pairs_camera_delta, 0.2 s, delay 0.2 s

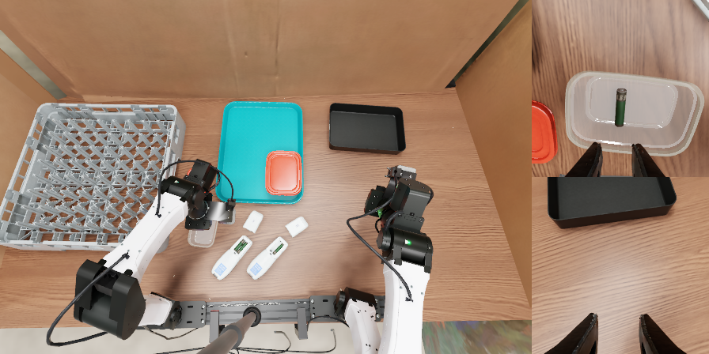R 306 37 747, 20 -38 90, 97 23 -12, 21. L -181 123 857, 0 36 93, -2 93 -36, 19. Camera 945, -1 -37 -93

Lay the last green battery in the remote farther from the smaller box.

R: position x=+0 y=+0 z=+0 rotation rx=+0.0 ry=+0.1 rz=+0.1 grip=+1 | L: position x=-12 y=+10 z=+20 rotation rx=-1.1 ry=+0.7 rz=+3.1 grip=+1
